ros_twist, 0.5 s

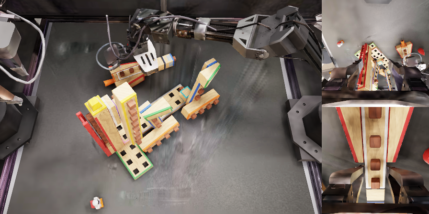R 207 53 18, 1 0 -100, 92 40 0, 31. L -12 284 286, 1 -32 -95, 100 2 1, 53. Camera -254 2 729, 41 0 -91, 1 -100 0

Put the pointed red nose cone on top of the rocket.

right_twist: {linear: {x: -0.040, y: -0.044, z: 0.194}, angular: {x: 0.04, y: 0.00, z: -0.07}}
right_gripper: {position: 0.000}
left_twist: {linear: {x: 0.000, y: 0.000, z: 0.000}, angular: {x: 0.00, y: 0.00, z: 0.00}}
left_gripper: {position: 0.054}
